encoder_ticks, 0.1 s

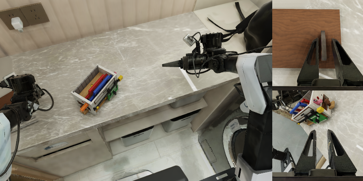R joints -8 121 -79 -4 72 9, 464 -238 137, 36 91 -22, 53 -39 -75, 18. L joints -9 134 -93 -6 25 -20, 581 322 33, 73 32 -61, 41 -91 0, 22. Camera 81 10 675, 49 -16 -85, -31 -95 0
1954,3430,1147,2003,2868,2154,18,1944,3575,995,1983,2337,1821,22

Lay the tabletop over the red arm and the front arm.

1954,3430,1147,2003,2868,2154,17,1948,3597,979,1980,2332,1828,22
